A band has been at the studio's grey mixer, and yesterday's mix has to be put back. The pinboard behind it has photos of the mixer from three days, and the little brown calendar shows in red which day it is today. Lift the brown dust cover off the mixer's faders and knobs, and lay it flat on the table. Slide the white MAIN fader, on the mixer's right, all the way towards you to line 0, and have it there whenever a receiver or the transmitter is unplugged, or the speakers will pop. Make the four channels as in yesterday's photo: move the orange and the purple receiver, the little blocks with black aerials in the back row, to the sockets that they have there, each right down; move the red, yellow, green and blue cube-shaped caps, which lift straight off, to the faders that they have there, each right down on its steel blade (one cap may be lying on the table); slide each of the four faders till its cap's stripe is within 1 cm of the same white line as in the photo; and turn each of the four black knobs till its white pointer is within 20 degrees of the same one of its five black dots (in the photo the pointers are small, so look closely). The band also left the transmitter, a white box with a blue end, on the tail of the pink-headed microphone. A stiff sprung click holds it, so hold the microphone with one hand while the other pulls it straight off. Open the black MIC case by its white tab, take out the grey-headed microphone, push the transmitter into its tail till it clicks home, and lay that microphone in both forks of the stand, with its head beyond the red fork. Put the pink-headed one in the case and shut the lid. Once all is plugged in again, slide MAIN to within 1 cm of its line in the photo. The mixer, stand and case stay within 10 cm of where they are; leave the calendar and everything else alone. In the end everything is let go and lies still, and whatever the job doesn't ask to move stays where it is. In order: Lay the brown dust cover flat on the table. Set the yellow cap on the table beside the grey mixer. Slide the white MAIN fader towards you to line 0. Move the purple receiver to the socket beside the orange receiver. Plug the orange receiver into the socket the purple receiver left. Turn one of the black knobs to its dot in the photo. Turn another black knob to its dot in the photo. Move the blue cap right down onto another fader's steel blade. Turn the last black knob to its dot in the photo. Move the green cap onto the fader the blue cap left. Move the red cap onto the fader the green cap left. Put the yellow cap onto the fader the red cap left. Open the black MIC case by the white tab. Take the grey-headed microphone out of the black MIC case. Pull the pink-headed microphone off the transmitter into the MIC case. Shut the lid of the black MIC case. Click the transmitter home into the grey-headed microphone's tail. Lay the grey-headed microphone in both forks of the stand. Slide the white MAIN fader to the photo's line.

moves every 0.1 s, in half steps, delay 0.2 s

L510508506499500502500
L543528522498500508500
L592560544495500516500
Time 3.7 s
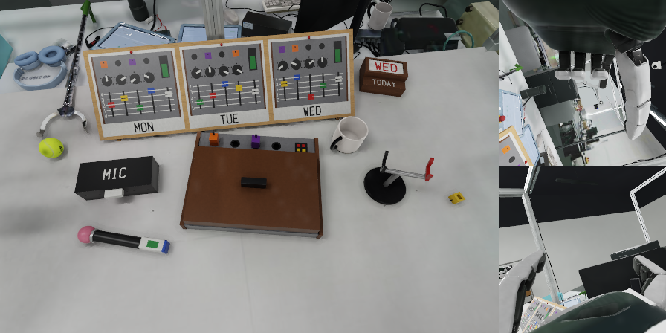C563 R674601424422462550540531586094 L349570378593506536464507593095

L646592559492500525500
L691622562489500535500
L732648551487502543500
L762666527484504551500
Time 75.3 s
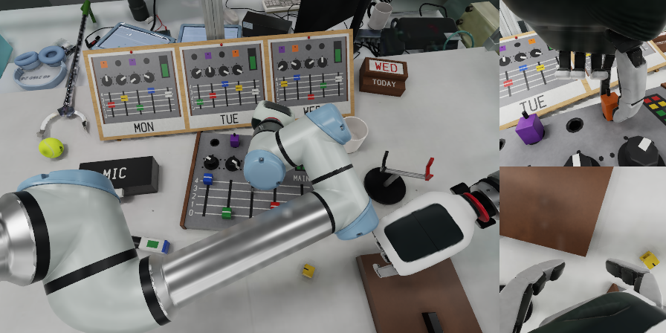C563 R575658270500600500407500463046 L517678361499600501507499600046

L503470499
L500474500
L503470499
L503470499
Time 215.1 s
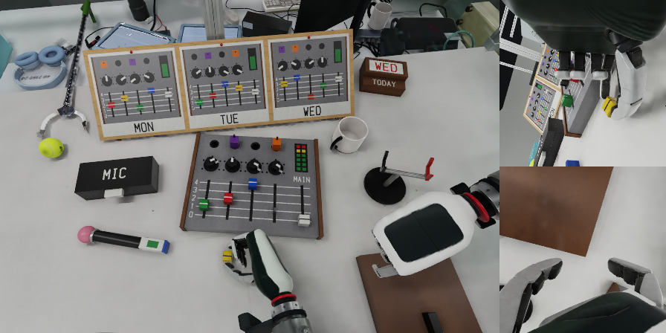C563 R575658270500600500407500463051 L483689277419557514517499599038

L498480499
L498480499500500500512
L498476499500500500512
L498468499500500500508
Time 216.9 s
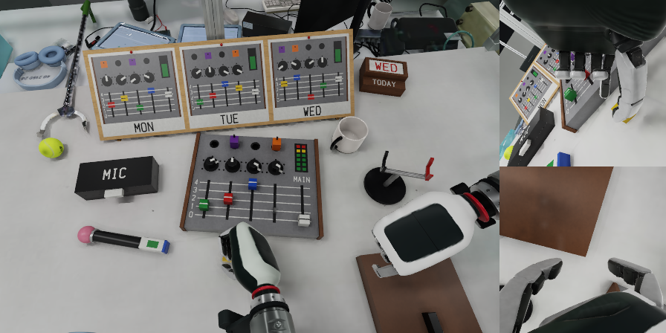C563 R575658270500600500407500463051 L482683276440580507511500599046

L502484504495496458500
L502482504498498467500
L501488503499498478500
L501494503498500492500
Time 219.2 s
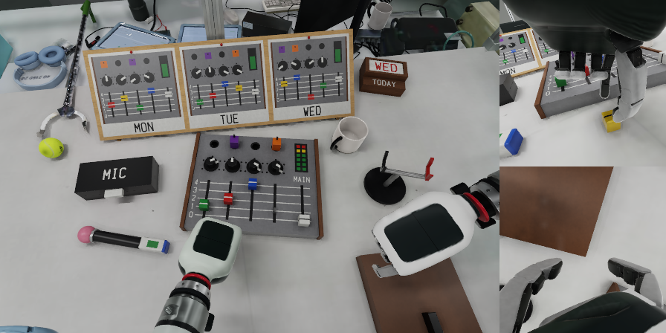C563 R575658270500600500407500463051 L482683277500600500509500600046

L498524499
L500520500
L500518500
L500520500
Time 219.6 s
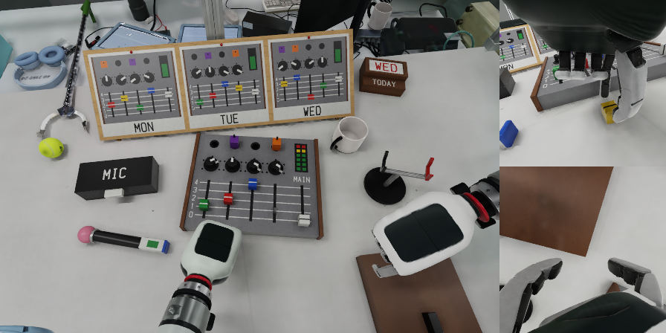C563 R575658270500600500407500463051 L482687277500600500509500600046

L498514499
L500508500
hold
L500502500499498502491
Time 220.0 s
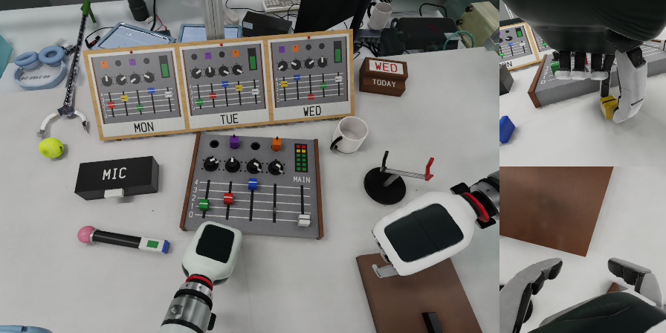C563 R575658270500600500407500463051 L482690277500600500509500600046

L500500500500498500491
L500500500500500500483
L499498502500500500483
L500500500500500500483
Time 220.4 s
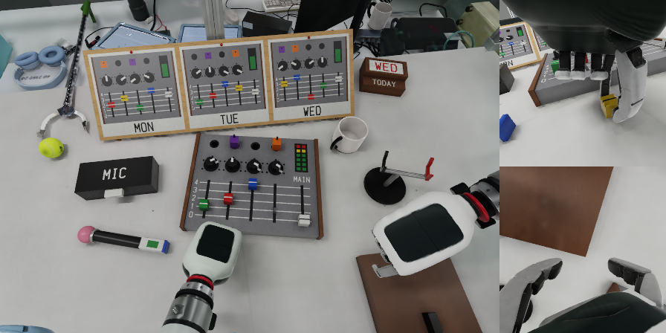C563 R575658270500600500407500463051 L482690277500600500508500600040

L500500500500500500484
L502500501500500500486
L498500499500500500491
L501500498500500500491
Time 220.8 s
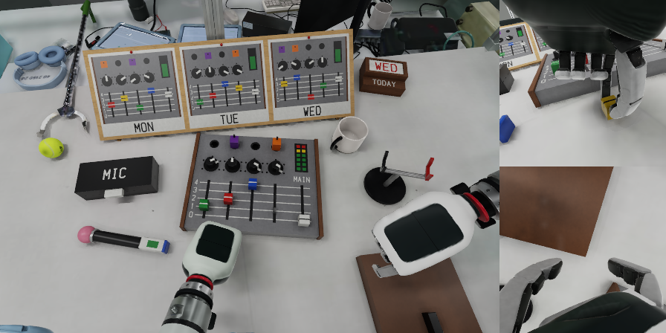C563 R575658270500600500407500463051 L482690277500600500508500600025

L500488500500500500491
L500478500
L500468500
L503466499
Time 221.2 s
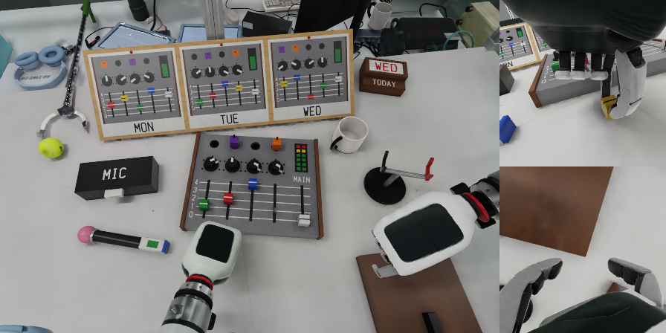C563 R575658270500600500407500463051 L481689277500600500508500600025

L503478499
L503476499
L500474500
L500464500
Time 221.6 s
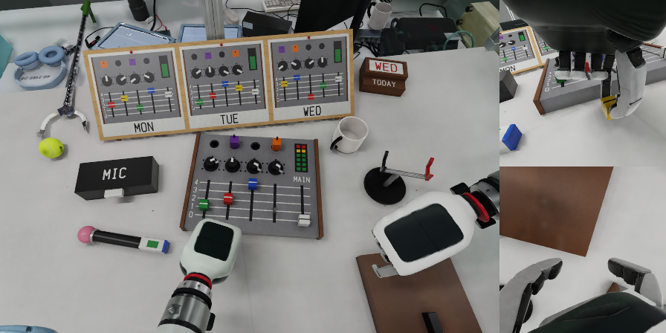C563 R575658270500600500407500463051 L482685277500600500508500600025

L502476501
L503488499
hold
hold
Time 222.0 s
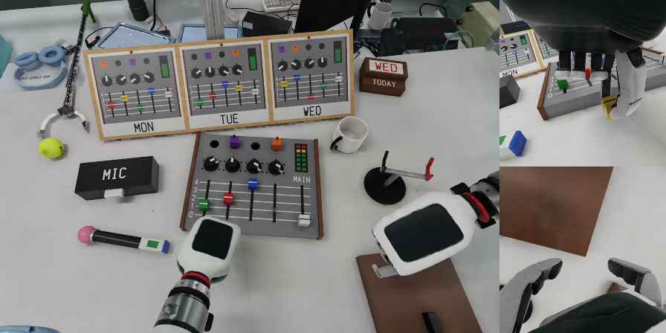C563 R575658270500600500407500463051 L482680277500600500508500600025

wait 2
L521498515
L572492556
L633476610503500499490
L666452652
L655434655504500498490
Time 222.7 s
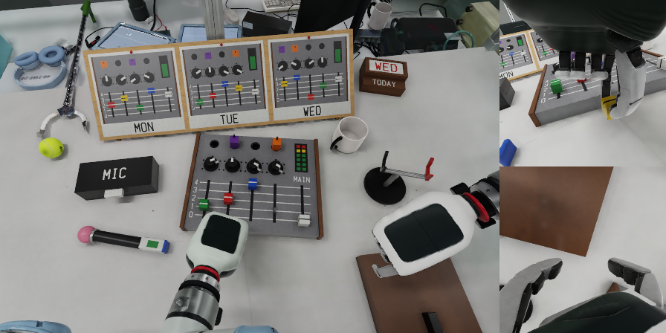C563 R575658270500600500407500463051 L489679282500600500508500600025

L609442619
L551468560
L513492517
hold
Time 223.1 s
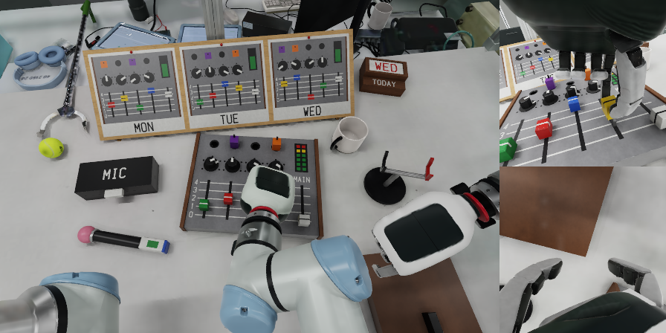C563 R575658270500600500407500463051 L513670306501600502508498600025

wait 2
L497510501
L497518501503500499490
L498522499
L498516499
L501514498
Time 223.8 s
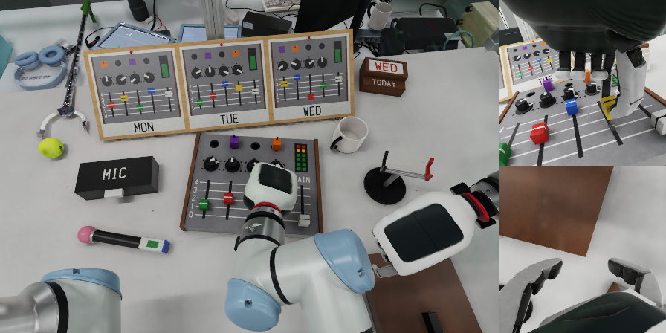C563 R575658270500600500407500463051 L514671307501600502508498600025

L501516498
L501518498
L499518497
L499516497
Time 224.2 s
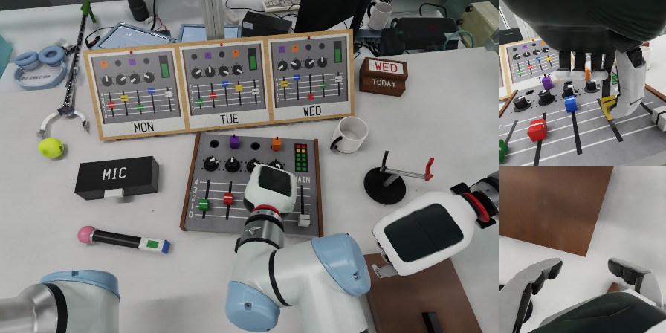C563 R575658270500600500407500463051 L514673307501600503508497600025

L499514497
L499510497
L499508497
L499510497
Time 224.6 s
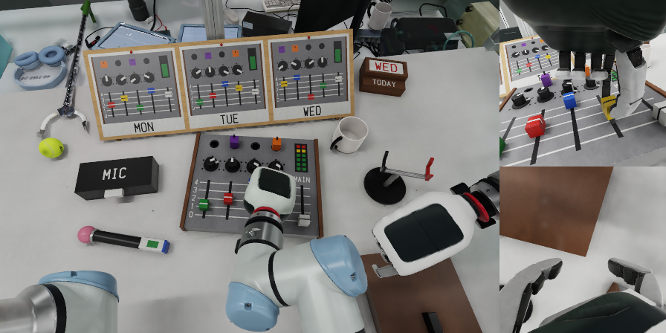C563 R575658270500600500407500463051 L514676307501600503508497600025

L499510497
L499510497
L501506498
L501508498
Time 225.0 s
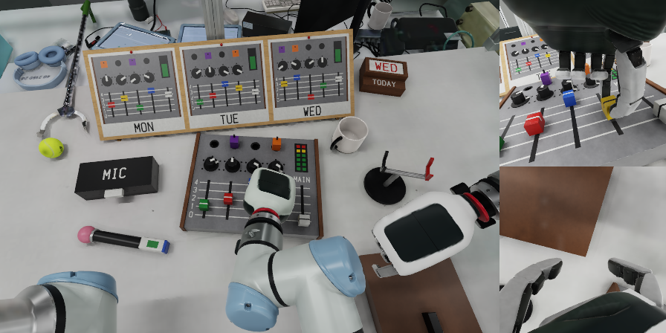C563 R575658270500600500407500463051 L514677307501600503508497600025

L501508498
L501506498
L498506499
L498508499
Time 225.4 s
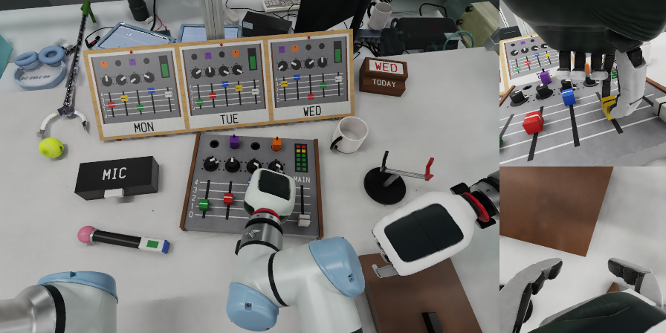C563 R575658270500600500407500463051 L514678307501600503508497600025

L498508499
L499508497
L499506497
L499508497
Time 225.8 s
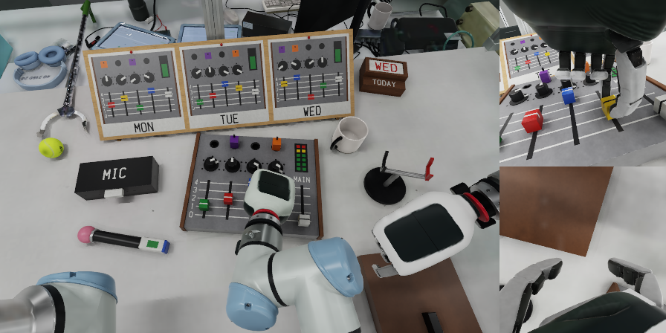C563 R575658270500600500407500463051 L514679307501600503508497600025

L501508498
L501506498
hold
L499500497
